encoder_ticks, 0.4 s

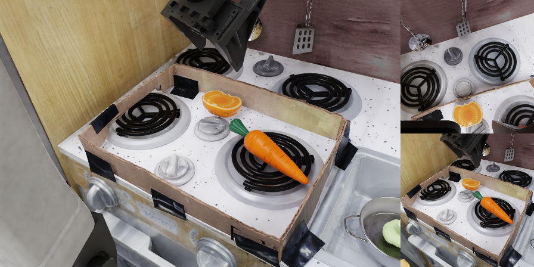R joints 18 89 65 -35 19 32, 349 75 105, 56 -17 -81, -32 -95 -3, 74. Camera -20 -160 340, 61 45 -65, 55 -83 -7
2248,3064,2787,1649,2265,2408,74

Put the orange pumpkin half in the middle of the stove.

done
